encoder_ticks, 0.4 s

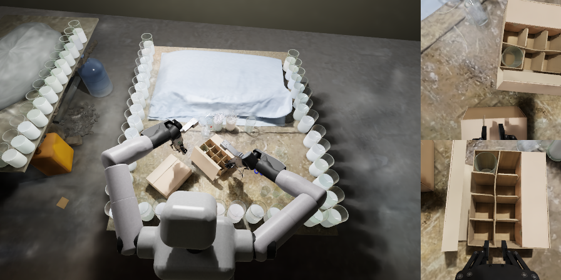R joints 86 53 -108 -97 83 39 1, 485 -148 102, 33 34 -88, 72 -69 0, 21. L joints -107 20 128 -70 -122 61 3, 521 125 154, 7 -5 -100, -60 -80 0, 21. Camera -105 -32 1320, 52 -1 -85, 3 -100 2
3022,2653,815,950,2993,2495,2061,21,836,2273,3506,1249,660,2741,2084,21

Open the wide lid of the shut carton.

3022,2653,815,950,2993,2495,2061,21,852,2273,3508,1251,668,2727,2086,0
